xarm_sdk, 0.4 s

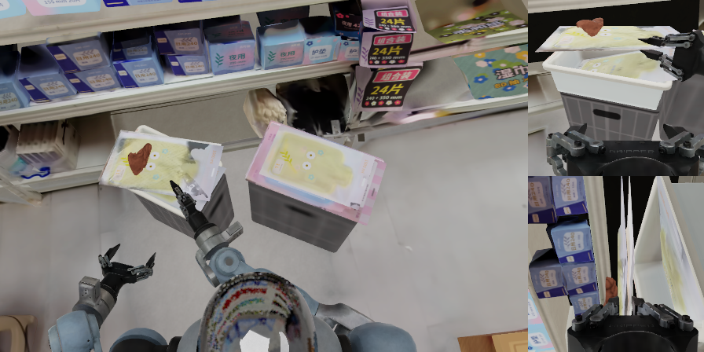R 471 252 587, 81 57 -9, -13 3 -99, 18. L 293 339 562, 78 -21 -60, -24 -97 2, 104. Camera 26 -8 1676, 40 0 -92, -1 -100 0
right.set_servo_cartesian([471.2, 251.9, 586.5, -95.4, 5.7, -55.4])
right.set_gripper_position(146)
left.set_servo_cartesian([292.9, 339.4, 562.5, 178.2, -53.4, -12.6])
left.set_gripper_position(850)

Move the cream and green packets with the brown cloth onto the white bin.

right.set_servo_cartesian([473.2, 258.4, 586.8, -95.9, 5.9, -55.5])
right.set_gripper_position(0)
